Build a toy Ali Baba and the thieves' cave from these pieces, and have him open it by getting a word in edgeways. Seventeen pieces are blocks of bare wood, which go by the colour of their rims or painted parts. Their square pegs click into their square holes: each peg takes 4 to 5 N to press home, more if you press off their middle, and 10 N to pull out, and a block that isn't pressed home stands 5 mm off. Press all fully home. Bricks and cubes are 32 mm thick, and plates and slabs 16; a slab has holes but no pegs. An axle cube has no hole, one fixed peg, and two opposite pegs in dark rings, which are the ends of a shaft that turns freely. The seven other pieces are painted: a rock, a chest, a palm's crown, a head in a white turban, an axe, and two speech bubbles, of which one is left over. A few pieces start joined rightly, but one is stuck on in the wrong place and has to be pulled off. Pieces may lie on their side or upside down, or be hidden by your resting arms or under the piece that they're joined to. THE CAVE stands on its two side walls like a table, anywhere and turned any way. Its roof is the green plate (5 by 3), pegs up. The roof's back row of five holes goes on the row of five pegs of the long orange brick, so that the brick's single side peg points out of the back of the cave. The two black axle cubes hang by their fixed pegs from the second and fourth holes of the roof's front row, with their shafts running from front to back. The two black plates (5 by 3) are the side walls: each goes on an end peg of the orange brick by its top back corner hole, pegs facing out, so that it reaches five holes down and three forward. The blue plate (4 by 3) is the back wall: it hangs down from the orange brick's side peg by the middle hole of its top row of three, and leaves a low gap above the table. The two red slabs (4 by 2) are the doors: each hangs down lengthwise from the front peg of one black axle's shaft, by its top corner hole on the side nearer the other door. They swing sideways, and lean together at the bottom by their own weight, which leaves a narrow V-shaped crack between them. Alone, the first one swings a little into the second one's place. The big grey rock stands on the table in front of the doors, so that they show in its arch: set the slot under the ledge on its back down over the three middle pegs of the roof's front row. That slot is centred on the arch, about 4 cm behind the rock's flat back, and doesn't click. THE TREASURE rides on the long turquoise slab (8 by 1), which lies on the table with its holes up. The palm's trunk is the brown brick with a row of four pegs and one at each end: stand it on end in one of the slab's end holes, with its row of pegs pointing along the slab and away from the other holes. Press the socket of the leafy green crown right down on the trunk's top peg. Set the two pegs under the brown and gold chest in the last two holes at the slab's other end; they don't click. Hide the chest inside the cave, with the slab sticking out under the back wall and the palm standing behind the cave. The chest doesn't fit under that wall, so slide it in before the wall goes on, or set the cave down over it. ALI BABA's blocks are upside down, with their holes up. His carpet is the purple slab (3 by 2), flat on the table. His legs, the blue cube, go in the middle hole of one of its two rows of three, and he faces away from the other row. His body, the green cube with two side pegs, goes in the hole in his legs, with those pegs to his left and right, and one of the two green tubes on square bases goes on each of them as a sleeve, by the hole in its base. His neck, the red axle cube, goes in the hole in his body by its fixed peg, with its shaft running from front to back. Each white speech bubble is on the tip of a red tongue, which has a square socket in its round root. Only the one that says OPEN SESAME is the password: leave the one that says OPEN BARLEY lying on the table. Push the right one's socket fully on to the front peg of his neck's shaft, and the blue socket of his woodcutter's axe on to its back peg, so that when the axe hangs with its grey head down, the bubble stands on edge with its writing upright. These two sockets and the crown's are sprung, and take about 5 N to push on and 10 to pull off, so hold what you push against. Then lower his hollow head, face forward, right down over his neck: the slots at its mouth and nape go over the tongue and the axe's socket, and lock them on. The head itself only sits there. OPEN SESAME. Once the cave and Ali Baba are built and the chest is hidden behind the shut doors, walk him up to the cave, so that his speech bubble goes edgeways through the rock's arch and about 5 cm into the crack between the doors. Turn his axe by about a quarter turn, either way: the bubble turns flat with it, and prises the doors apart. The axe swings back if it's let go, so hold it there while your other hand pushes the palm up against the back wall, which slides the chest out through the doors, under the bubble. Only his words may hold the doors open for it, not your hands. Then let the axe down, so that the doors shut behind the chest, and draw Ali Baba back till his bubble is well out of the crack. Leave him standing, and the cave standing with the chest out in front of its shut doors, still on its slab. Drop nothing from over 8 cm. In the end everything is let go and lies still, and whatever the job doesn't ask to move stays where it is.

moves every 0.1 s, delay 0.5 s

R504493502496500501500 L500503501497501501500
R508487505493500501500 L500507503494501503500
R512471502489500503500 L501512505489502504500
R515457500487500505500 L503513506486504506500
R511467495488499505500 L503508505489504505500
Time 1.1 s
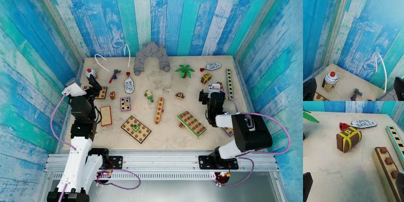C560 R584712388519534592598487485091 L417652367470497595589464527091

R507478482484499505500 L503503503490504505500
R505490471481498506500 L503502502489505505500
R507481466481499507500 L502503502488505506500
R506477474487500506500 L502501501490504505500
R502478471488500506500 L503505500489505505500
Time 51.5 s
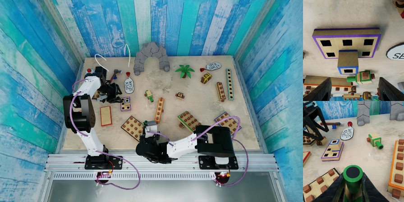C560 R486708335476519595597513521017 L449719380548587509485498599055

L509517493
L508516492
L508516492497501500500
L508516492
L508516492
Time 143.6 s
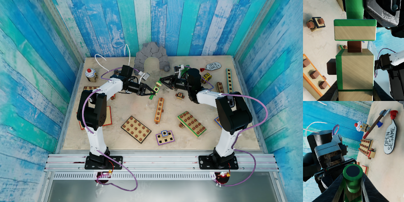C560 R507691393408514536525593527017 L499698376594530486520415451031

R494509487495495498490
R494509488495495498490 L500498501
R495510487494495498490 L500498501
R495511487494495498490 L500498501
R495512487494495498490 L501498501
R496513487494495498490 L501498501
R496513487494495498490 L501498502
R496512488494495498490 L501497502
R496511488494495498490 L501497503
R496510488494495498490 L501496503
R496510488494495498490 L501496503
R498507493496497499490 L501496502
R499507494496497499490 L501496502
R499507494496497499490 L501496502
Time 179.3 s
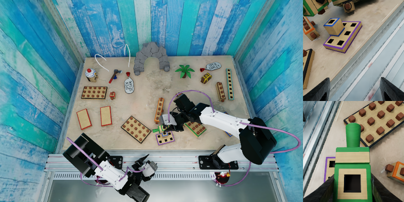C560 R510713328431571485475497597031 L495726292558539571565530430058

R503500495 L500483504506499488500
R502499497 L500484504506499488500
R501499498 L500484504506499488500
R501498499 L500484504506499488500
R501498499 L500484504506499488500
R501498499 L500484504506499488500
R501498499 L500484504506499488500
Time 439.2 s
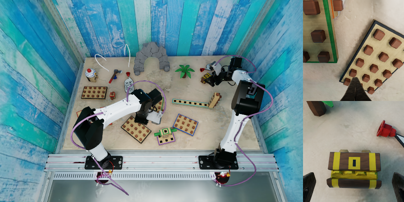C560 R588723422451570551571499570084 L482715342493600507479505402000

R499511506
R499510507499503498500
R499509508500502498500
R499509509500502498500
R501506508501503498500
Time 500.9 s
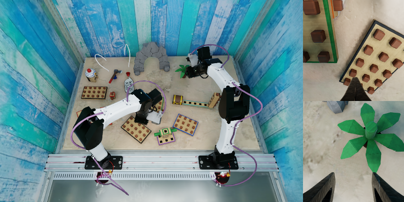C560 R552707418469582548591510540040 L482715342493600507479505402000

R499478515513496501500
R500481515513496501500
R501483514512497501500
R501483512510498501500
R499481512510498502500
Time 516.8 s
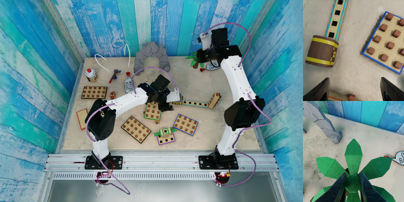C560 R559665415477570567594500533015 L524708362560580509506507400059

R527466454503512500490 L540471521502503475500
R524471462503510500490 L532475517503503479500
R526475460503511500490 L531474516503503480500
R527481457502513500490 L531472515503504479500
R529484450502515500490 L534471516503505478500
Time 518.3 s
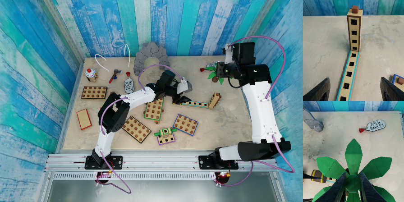C560 R577653378500570571600499501015 L549700372589545504504502400059

R512495493508506499490 L517482500504504490500
R511491495509505499490 L515484499503504491500
R510491497509505499490 L513485498503504492500
R510494495508505499490 L513486498503504492500
R510492496508504500490 L512486498504504493500
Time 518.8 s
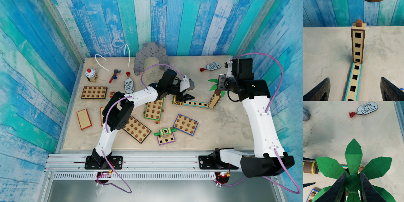C560 R581664369507574567600499491015 L554699375593536502502502400059

R509489497508504500490 L512486498504504493500
R508488498508504500490 L512486498504504493500
R507490498508503500490 L511487498503504493500
R507492498508503499490 L511488498503504493500
R507490498508503499490 L511488498503504493500
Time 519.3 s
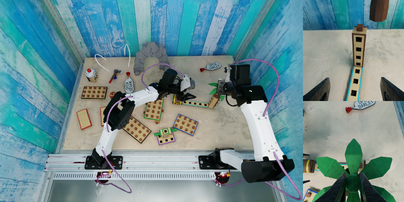C560 R582670367509574567599499488015 L555698376594534502502501400059

R507486498508503499490 L511488498504503493500
R507482499508503499490 L511488498504503493500
R507482498508502499490 L511488498503503494500
R507483498508502499490 L511489498503503494500
R507483498508502499490 L511489498503503494500
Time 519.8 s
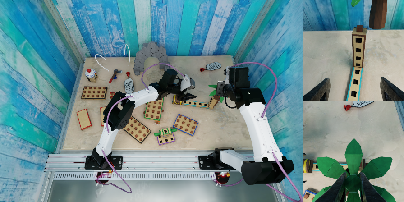C560 R583673367510574567599499487015 L555697376594534502501501400059

R506483497507502499490 L511489498503503494500
R506483497507502499490 L511489498503503494500
R506483497507502499490 L511489498503503494500
R507483497507502499490 L509490498503503494500
R507484497507502499490 L506491499503502495500
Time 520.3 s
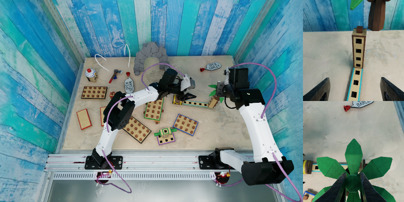C560 R583673367510573568599499487015 L555697376594533502501502400059

R506484497507502499490 L503493501502501497500
R506484497507502499490 L502495501
R506484497507502499490 L501497501
R506484497507502499490 L501498501
R507484497507502499490 L501498501
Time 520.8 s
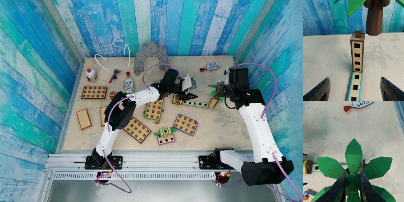C560 R583673367510573568599499487015 L558696375595530500499504400059

R506485498506502499490 L501498501
R505491500503502500490 L501498501
R504495501 L501498501
R503496501 L501498501
R503496501
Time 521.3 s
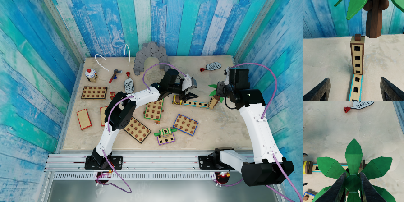C560 R583672367510572569599499486015 L558695375596529500499504400059

R503496501
R503496501
R503496501
R503496501
R502496501
R502496501
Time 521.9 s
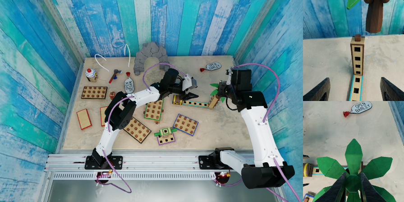C560 R584670366511570571599499485015 L558695375596529500499504400059

R501496501
R501496501
R500496501
R500496501
R500496501
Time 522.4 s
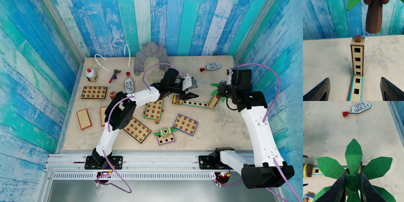C560 R584670366511570571599500485015 L558694375596528500499505400059

R500496501
R500496501
R500496501
R500496501
R500497501
R500498501
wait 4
R502501505
R503501510
R504501513
R503500514
R501498511
R500498510502497500490
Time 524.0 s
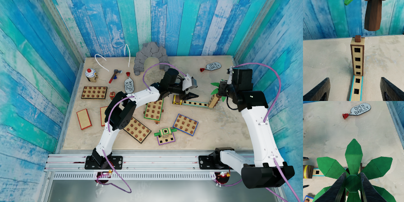C560 R585669367512569571599500484015 L558694375596528500499505400059

R500499509501497500490
R500499508501497500490
R498501507501496500490
R497503506501496500490
R496504505501496500490
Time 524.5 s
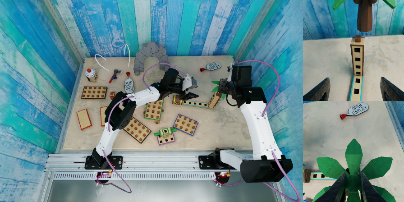C560 R586670371513570570598499482015 L558694375596528500499505400059

R496507503500495500490
R496508502499495500490
R496509501499496500490
R496510500498496500490
R496510500498496500490
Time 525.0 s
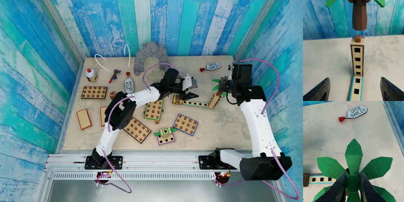C560 R587669373514569571598499481015 L558694375596528500499505400059

R496511500498496500490
R496511500498496500490
R496511500498496500490
R496511499497496500490
R496512499497496500490
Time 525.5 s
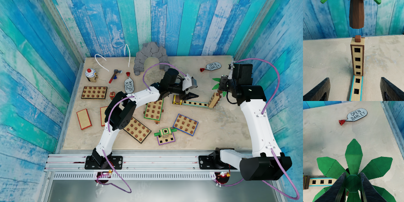C560 R588669373514568572598499481015 L558694375596528500499505400059

R496510499497496501490
R496509499498496501490
R496508499498497501490
R496508499498497500490
R496508499498497500490
R496508499498497500490
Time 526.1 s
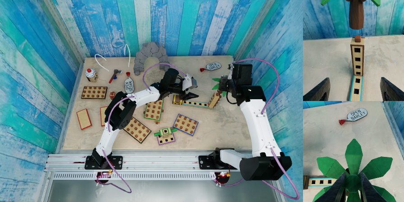C560 R588669374514568572598499481015 L558694375596528500499505400059

R496508499498497501490
R496508499498497501490
R496508499498496501490
R496508499498497501490
R496507499498497500490
R496507499498497500490
R496508499498497500490
R496508499498497501490
R496508499498497501490
R496508499498497501490
R496508499498497501490
R496508499498497501490
R497506499498497500490
R497504499
R497504499
R497504499
R497504499
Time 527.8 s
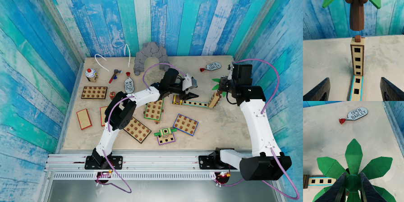C560 R587670373514569572598499482015 L558694375596528500499505400059

R497504499
R497504499
R498504499
R499503499
R499503500
R499503500
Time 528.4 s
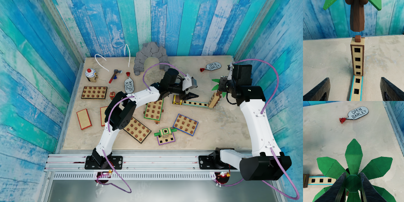C560 R587670373513569572599499483015 L558694375596528500499505400059

R500502500
R500503500
R499502500
R499502500
R500502500
R500502500
R500502500
R500502500
R500502499
R500502499
R500502499
R500502499
R500502499
R500502499
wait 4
R500503500
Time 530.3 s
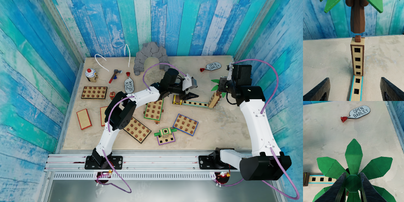C560 R587671373512569571599499484015 L558694375596528500499505400059

R500506500
R500505500
R500502502
R500499503503500501490
R500497503503500501490
R500496502503500500490
R500496501
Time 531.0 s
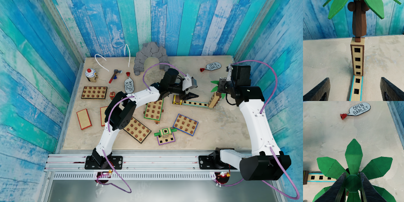C560 R587673373512571570599499485015 L558694375596528500499505400059

R500496501
R500496501
R500497500
R500496500
R500496500
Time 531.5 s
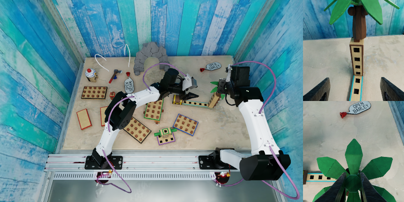C560 R587675373512571570599499485015 L558694375596528500499505400059

R500496500
R500496500
R500496500
R500496500
R500497500
R500496500
R500497500
R500497500
R500497500
R500497500
R500496500
R500497500
R500497500
R500497500
R500496500
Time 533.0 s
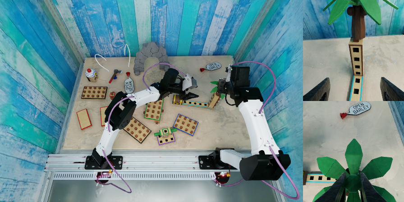C560 R587675373512570570599499485015 L558694375596528500499505400059

R500496500
R500496500
R500497500
R500498501
hold
hold
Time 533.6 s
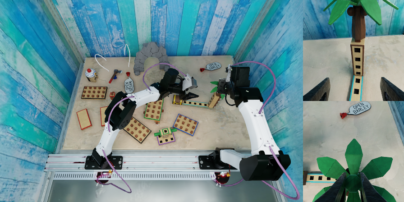C560 R587675373512570570599499485015 L558694375596528500499505400059

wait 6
R500500500
R499501500500501501490
hold
hold
hold
hold
R500503501
R500504502499500501490
R500506502
R500508502497500500490
R499510503496500500490
R500512503496500500490
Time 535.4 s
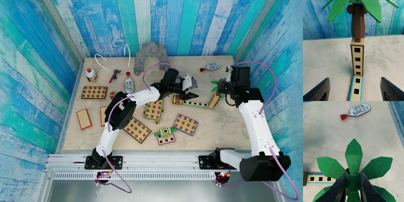C560 R587674373512569571599499484015 L558694375596528500499505400059

R500511503496500500490
R500508502497500500490
R500507502
R500507501
R500507501
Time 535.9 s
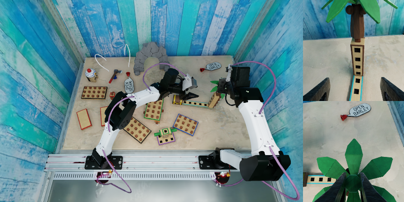C560 R587674374512570571599499484015 L558694375596528500499505400059

R499507501
R500507501
R500507501
R500507501
R500507501
R500507501
R500507501
R500507501
R500507501
R500506501
R499506500
R500505500
R500505499
R500505499
R500505498
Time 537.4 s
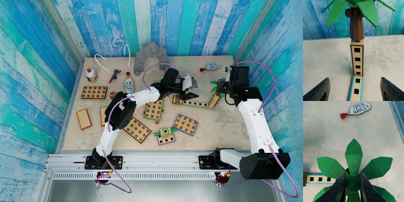C560 R587675375512570570599499484015 L558694375596528500499505400059

R500505498
R500505498
R500505498
R500505498
R500505498
R499510496496500500490
R499514493494500500490
R499519490492500500490
R500523488490500501490
R500523488490500501490
R500526485489500501490
R499521486491500500490
R499524484489500500490
R499526482488500500490
R500529480487501500490
R500531478486501501490
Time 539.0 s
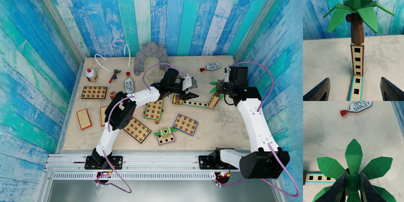C560 R586677374511572569599499485015 L558694375596528500499505400059

R499531478485500501490
R499531479485500501490
R500531479485501500490
R500531479485501500490
R500531479485501500490
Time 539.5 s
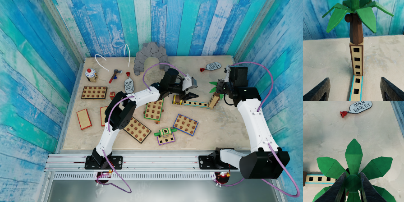C560 R586677375511571570599499485015 L558694375596528500499505400059

R499531479485500501490
R499531479485500501490
R499531479485500501490
R500531479485501500490
R500531479485501500490
R500531479485501500490
R499537476483500501490
R499541474481500501490
R499542474480500501490
R499545472478500501490
R499547471477500501490
R499548469477500501490
R499549467476500501490
R498551466475499501490
R498554465474499501490
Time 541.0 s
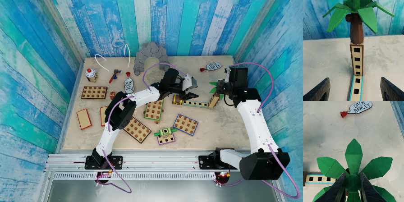C560 R586677374511570570599500485015 L558694375596528500499505400059

R498554465474499501490
R498554465474499501490
R498552465474499501490
R498552465474499501490
R498552465474499501490
R498553465474499501490
R498553465474499501490
R498553465474499501490
R498552465474499501490
R499536476482499501490
R499521486490500501490
R499513492494500500490
R499504499499500500490
R500508499
R501508499497500500490
R500508499497500500490
R500508499497500500490
R500508499497500500490
R500508499497500500490
R500508498497500500490
R500508499497500500490
R500507498497500500514
R500505498497500500509
R500505498497500500507
R500502497
R500499496
R500499496
R500499496
R500499496
R500499496
R500499496
